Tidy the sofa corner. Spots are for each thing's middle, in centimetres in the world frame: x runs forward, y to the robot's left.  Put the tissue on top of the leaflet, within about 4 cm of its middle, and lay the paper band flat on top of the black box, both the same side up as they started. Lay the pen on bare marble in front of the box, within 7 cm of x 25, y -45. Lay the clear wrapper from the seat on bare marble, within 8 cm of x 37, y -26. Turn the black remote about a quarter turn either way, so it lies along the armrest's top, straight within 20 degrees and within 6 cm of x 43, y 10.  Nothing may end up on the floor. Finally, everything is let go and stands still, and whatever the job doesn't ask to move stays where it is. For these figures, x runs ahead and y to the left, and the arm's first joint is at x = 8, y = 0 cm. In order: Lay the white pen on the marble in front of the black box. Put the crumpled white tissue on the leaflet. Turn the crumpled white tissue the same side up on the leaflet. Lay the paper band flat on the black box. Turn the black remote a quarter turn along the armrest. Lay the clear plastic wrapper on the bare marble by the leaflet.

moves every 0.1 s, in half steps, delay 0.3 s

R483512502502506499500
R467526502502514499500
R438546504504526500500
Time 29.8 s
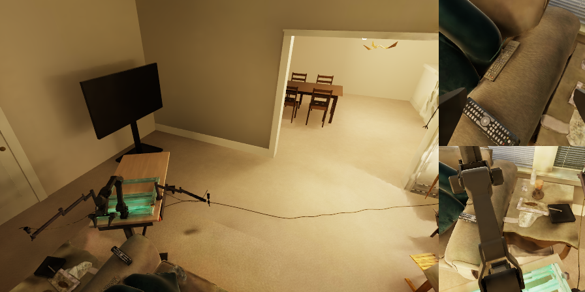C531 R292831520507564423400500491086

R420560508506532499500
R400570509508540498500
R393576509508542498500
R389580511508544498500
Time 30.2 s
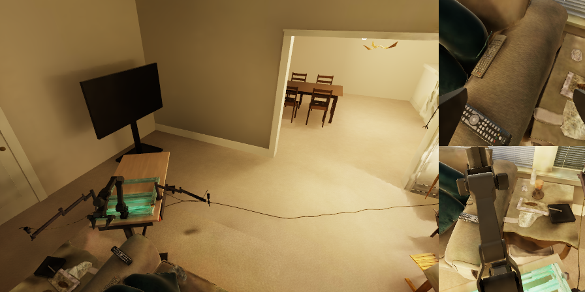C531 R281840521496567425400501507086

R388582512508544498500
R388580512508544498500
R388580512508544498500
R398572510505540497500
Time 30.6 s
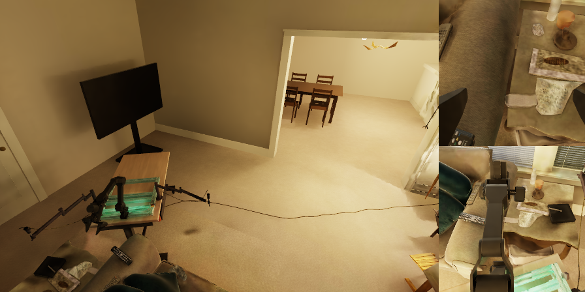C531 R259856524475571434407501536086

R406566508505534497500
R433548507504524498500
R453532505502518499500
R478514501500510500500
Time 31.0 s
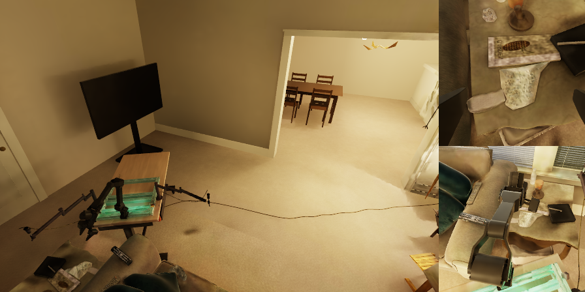C531 R239871526460574447420500560086

R491504500
hold
hold
hold
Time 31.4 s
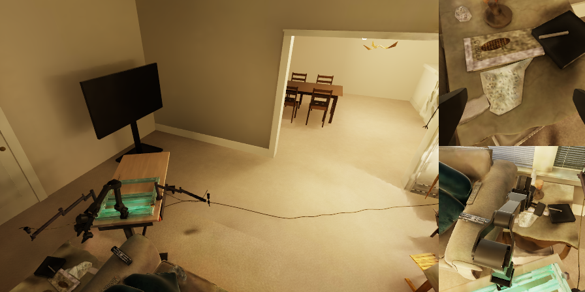C531 R233875527456575451425500566086

R484512493502506499495
R467524486501512497495
R440544474502522495491
R422556466502530495500
R408570457503534494487
R400574455503536494494
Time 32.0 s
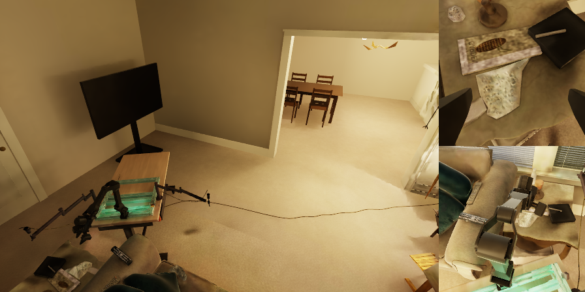C531 R227880525454576455430500572079

R396578452502536495494
R395578455502536495500
R394578453502536495500
R394578453503536496500
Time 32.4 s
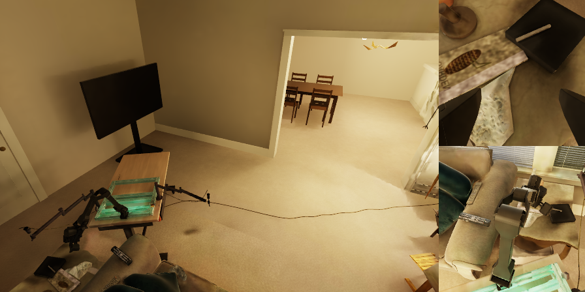C531 R208895516447580470450500587066

R403570457501532497500
R414562460501528497500
R436546471502520499500
R454532482500514500500
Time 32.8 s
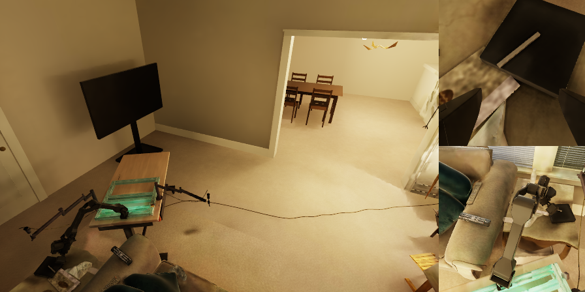C531 R188912508444581485473499596062

R478514489500506500500
R493504495
hold
hold
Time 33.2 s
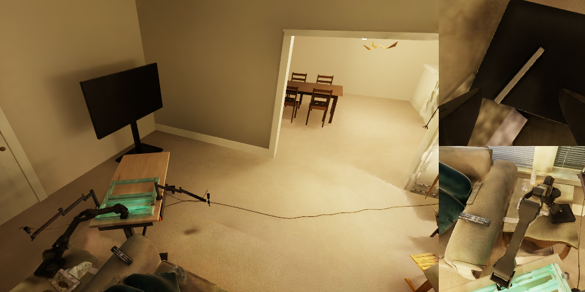C531 R179920504443582492483498598062

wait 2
R491514500498504501494
R482530501498506501494
R473544501500506500489
R469546501500506500489
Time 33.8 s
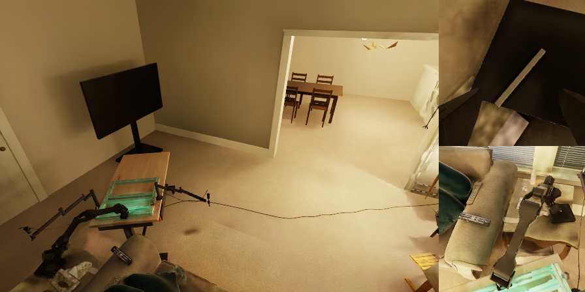C531 R178920503443582492483498599060

R474538498500504500494
R481528499500502500496
R485520497500500500494
R487516498
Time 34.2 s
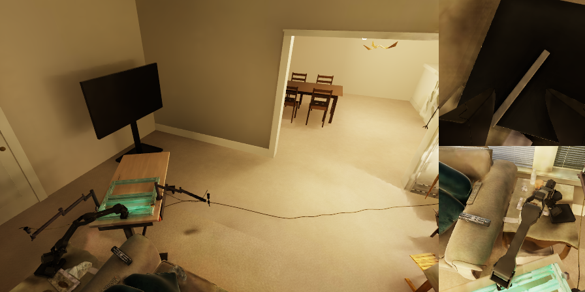C531 R173929504443582494487498599044

R492508498
R497504499
R499498498500500500489
R500500500500500500494
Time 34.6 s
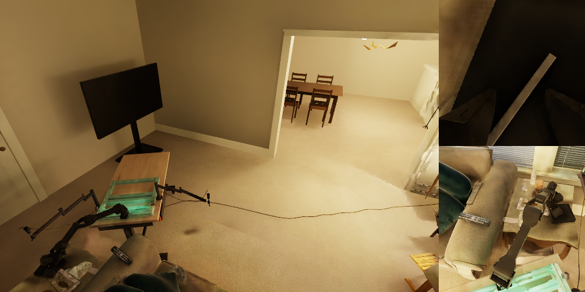C531 R171933504442582494488498599038

R502500499500498500489
R502500499500498500489
R500500500500500500489
R498500501500500500493
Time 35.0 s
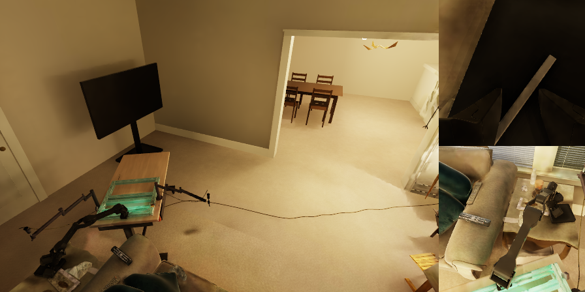C531 R171933504442582494488498599023

R500500500500500500491
R501502502500500500495
R500500500500500500495
R500500500500500500495
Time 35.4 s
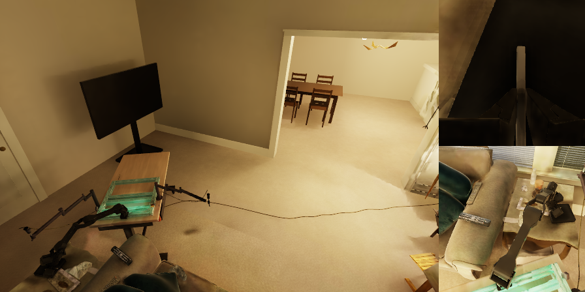C531 R171932503442582494487498599005

hold
hold
R504484500500500500504
R508468502
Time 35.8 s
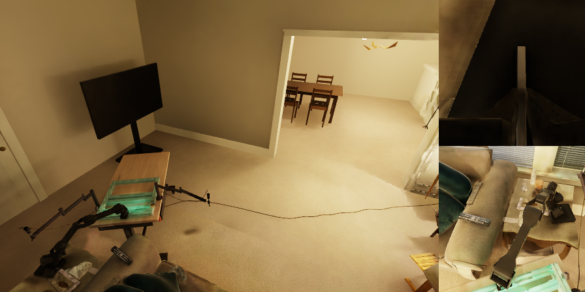C531 R171933504442582494487498599004

R510462501
R509462500
R505478502
R501492502
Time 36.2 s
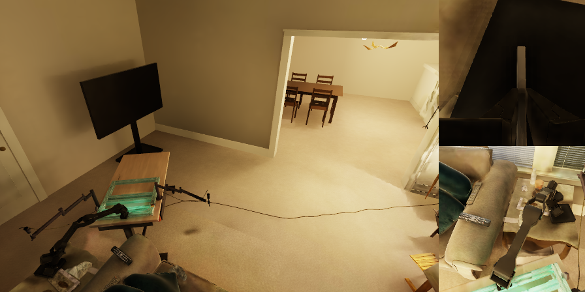C531 R172928504442582494487498599004

hold
hold
R504502520
R509504541502498499500
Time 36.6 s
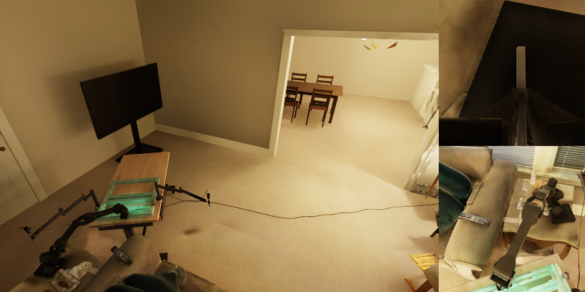C531 R173925504442582494487498599004

R512508576502494499500
R516508599500492500500
R521510621500494500500
R524510631500496500500
R524510631
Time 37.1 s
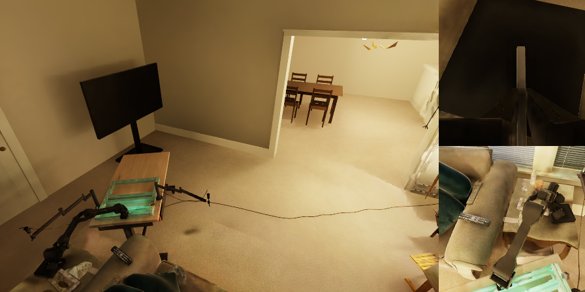C531 R175926517443582493484498599004

R523510624501496502500
R514526591
R510540559
R504544523
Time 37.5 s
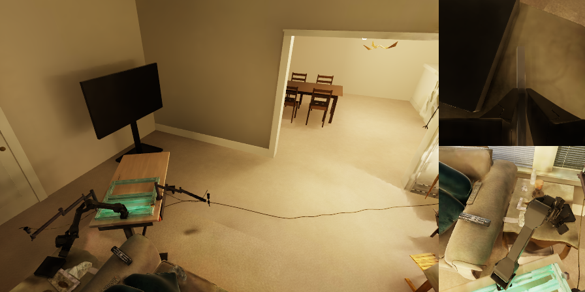C531 R180927543444582491483499598004

R500544509
R497534499
R498524496
R499512498500500500520
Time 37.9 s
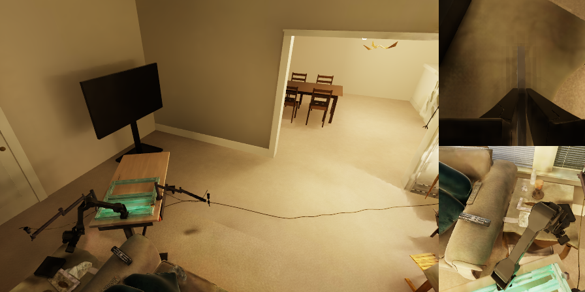C531 R182935550443582491482499598004

R497502499498500501520
R497500499498500501513
hold
hold
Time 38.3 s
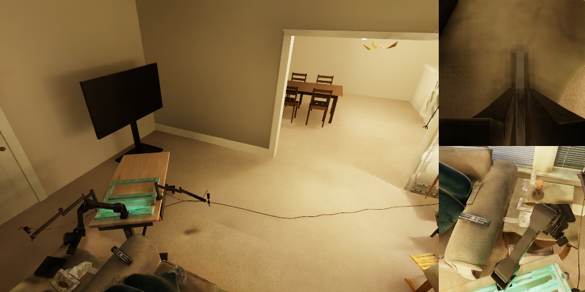C531 R182938550443582490482499598026

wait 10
R504480500
R510460501
R522428499502498499500
R534408495503494496500
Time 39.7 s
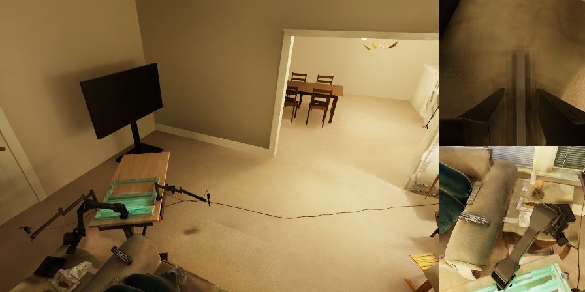C531 R182937550443582490482499598024

R567426468510476485531
R595456441519458476531
R611482420524446469540
R611492416524444469528
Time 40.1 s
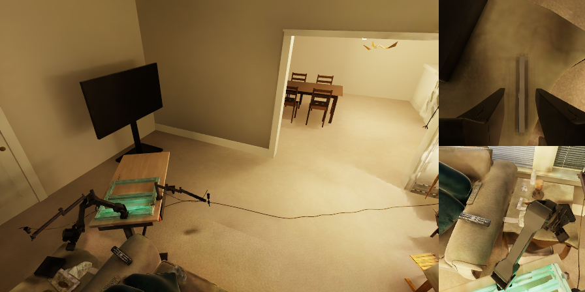C531 R188922548446584489476497597037

R611498416522442470519
R612500418522442470500
R603500425520448471500
R592498431520454473500
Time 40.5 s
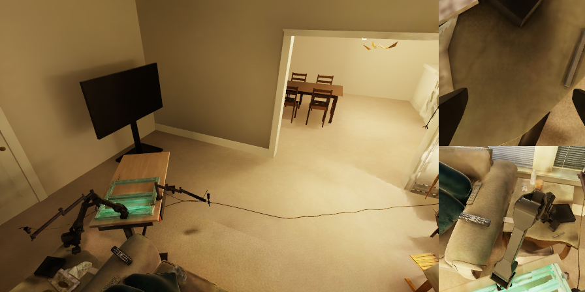C531 R210919531471595487440493579085

R567498452514466481500
R545498466509476488500
R520502487503490494500
R506500494
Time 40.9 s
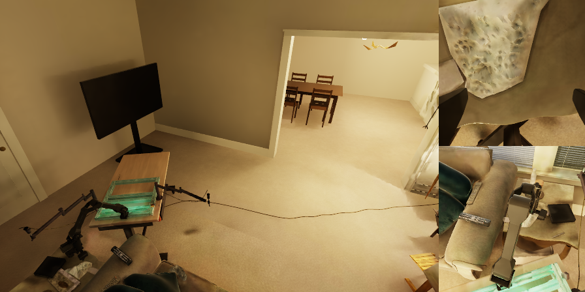C531 R228918518494600494417498555085

hold
hold
hold
hold
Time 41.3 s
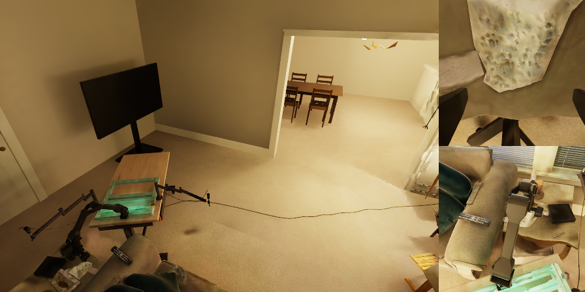C531 R230919516496600495414500551085

R502524499
R504548498
R505570502
R505580502
R503570501
R500554500
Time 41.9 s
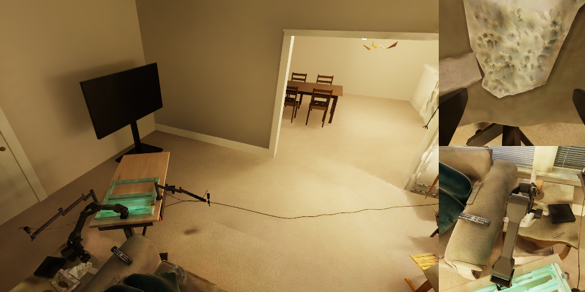C531 R231926516496600495414500551085

R499536498
R499528498
R499514498
R500504500
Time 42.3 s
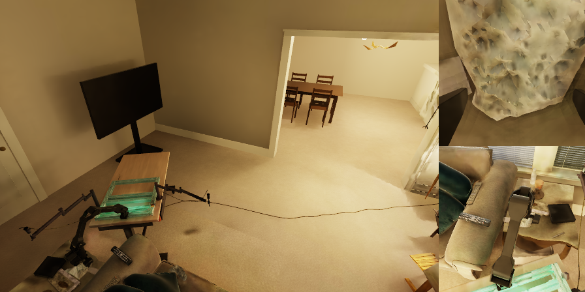C531 R231938516497600495414500551085

hold
hold
hold
R500500500502502499493
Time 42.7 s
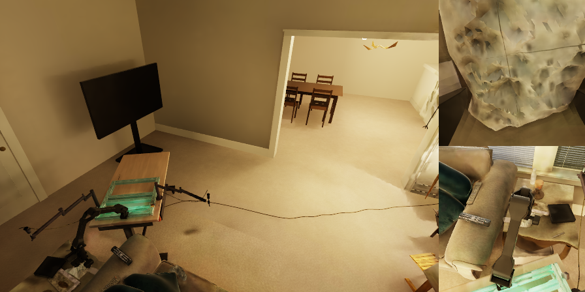C531 R231940516496600495414500551085

R500500500502502499493
R500500500500500500486
R501500502500500500486
R501500502500500500486
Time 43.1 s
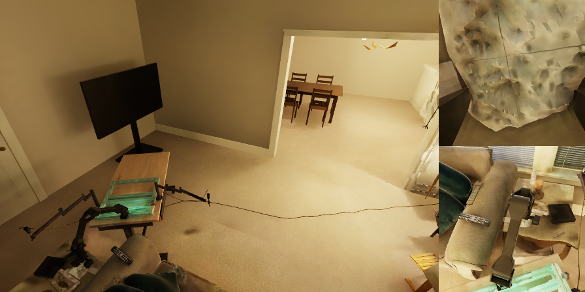C531 R231940516497600495415500552076

R500502500500500500486
R500500500500500500486
R500500500500500500486
R500500500500500500493
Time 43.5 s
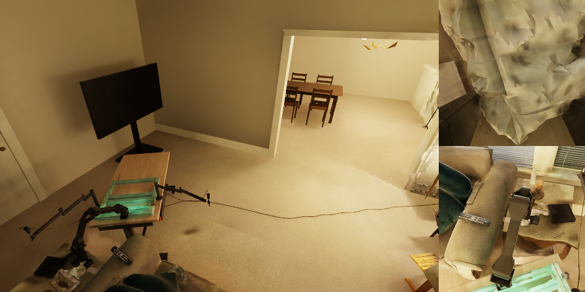C531 R232940516497600495415500552047

R499498498500500500486
R500498500500500500486
R500500500500500500486
R500500500500500500486
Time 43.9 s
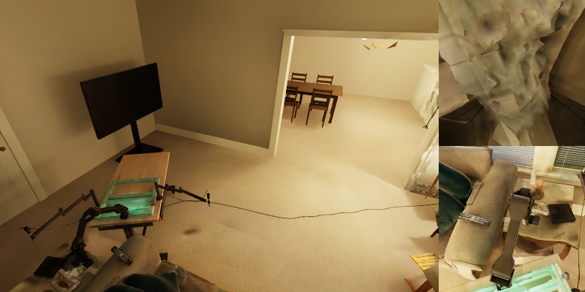C531 R232940516497600495415500552029

R500500500500500500493
R500500500500500500488
R500500500500500500493
R500500500500500500493
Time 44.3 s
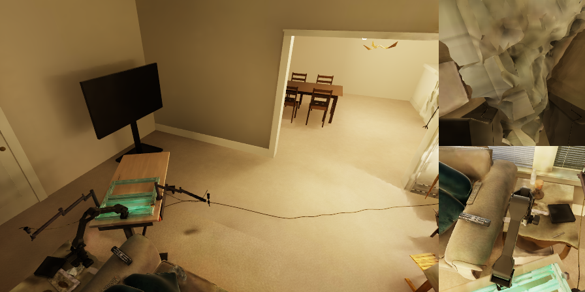C531 R232940516497600495415500552020

R501484502500500500493
R501468502
R501444502
R501430502
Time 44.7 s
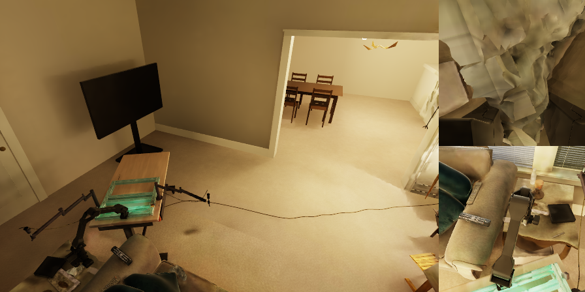C531 R232939516497600495415500552020

R500438500
R500454500
R500478500
R498492501
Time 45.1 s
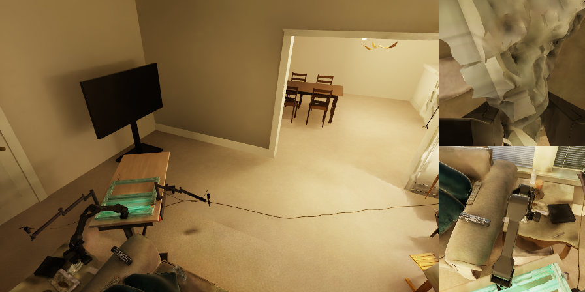C531 R232927516497600495415500552020

hold
hold
hold
hold
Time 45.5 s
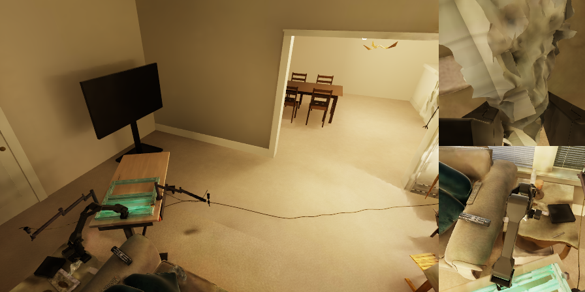C531 R232925517497600495415500552020

hold
hold
hold
R500500500500500500489
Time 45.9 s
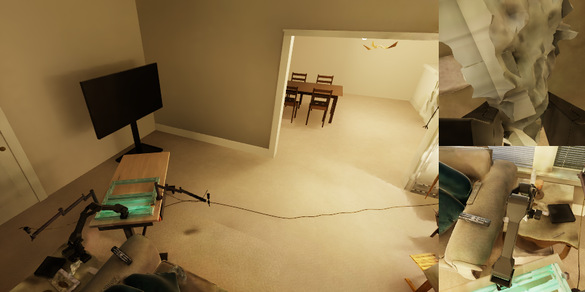C531 R231925517497600495415500552020

R502500499500500500492
R500500500500500500495
R500500500500500500493
R500500500500500500495
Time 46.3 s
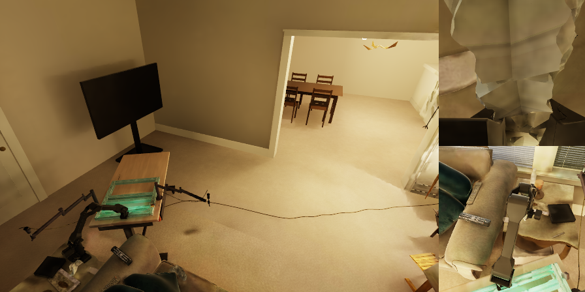C531 R231925517497600495415500552010

R500500500500500500495
hold
hold
hold
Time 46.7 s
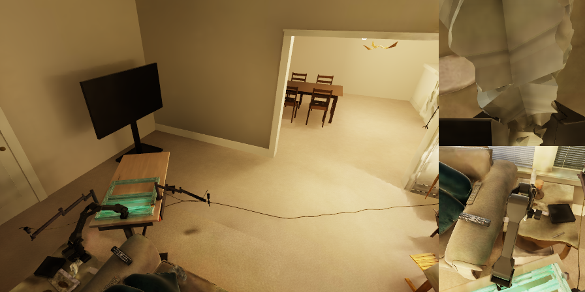C531 R232925517497600495415500552009

hold
hold
hold
hold
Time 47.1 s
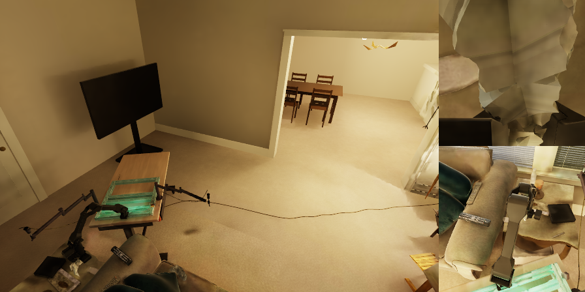C531 R232925517497600495415500552009

hold
hold
hold
hold
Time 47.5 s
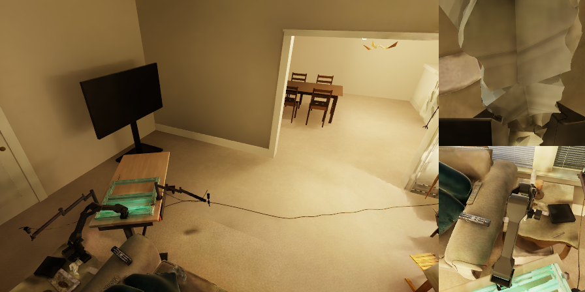C531 R232925517497600495415500552009

hold
hold
hold
hold
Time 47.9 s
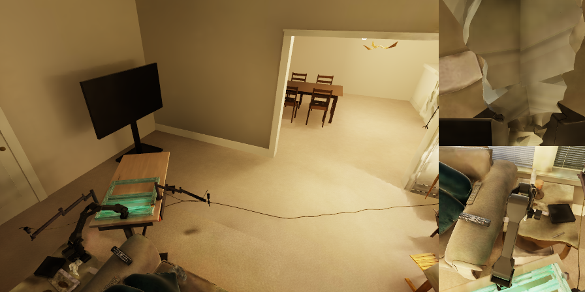C531 R232925517497600495415500552009

hold
hold
hold
hold
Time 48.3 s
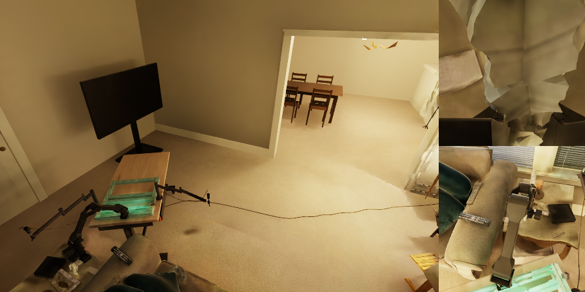C531 R232925517497600495415500552009

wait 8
R490498482
R482498464496500502490
R466496434494502506490
R455494415492502507490
R448494401489502506490
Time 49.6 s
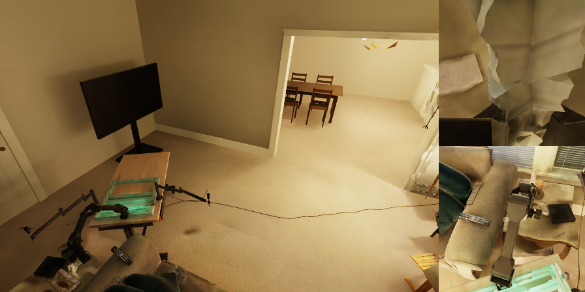C531 R230924513497600494415500552009

R448498398489502506490
R470520425493500504490
R490540453
R505552477
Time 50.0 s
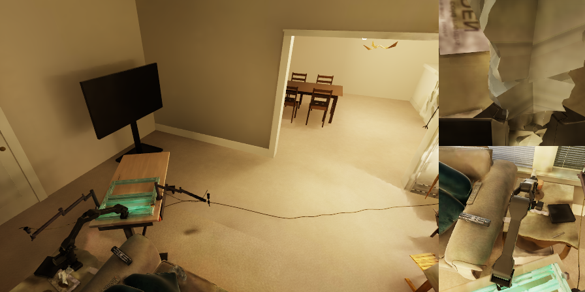C531 R220925495492599488415499553009

R508546489
R503536496
R502530499
R499516498498502501540
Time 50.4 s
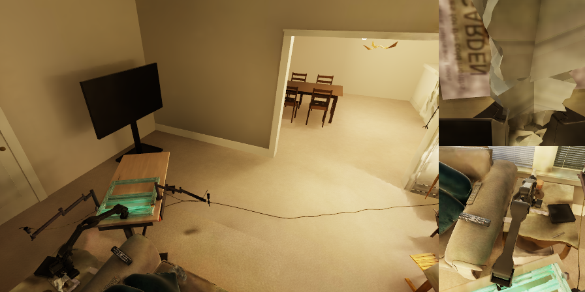C531 R220933488492599487415500553009

R500506500498502501540
R500502500500500500540
R500498500500500500540
R499498498500500500530
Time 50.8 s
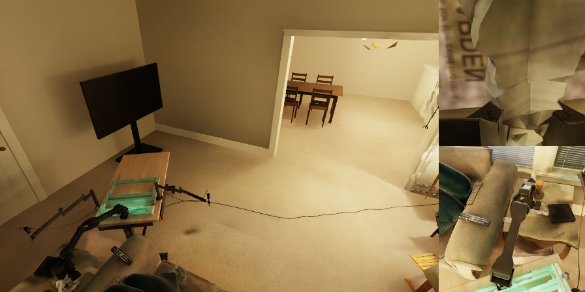C531 R220938489491599487415500553037

R500500500500500500518
hold
hold
hold
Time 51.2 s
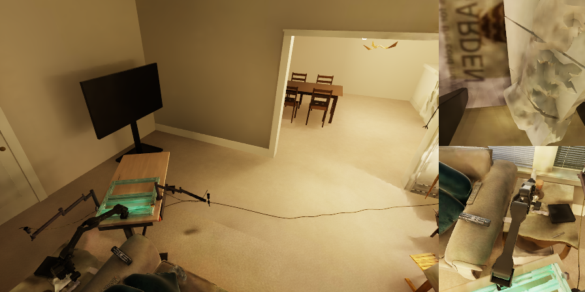C531 R220937488491599487415500553085

hold
hold
hold
hold
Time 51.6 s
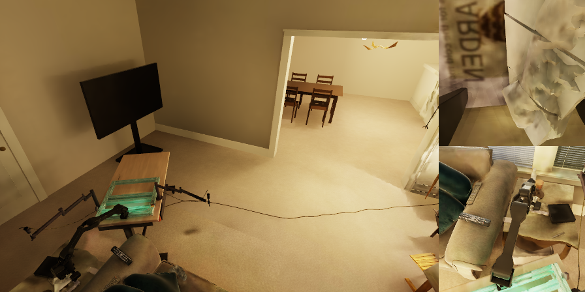C531 R220937489491599487415500553085

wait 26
R502478504
R504456507
R505434509
R504424511
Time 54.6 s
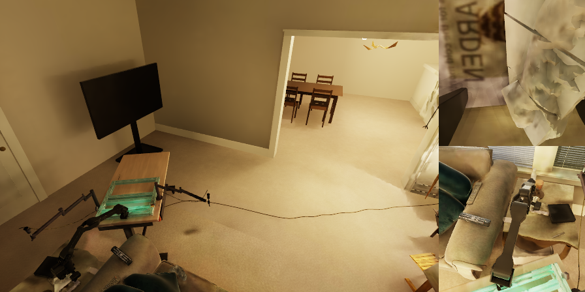C531 R220936489491599487415500553085

R504432511
R502444508
R503472505
R501490502
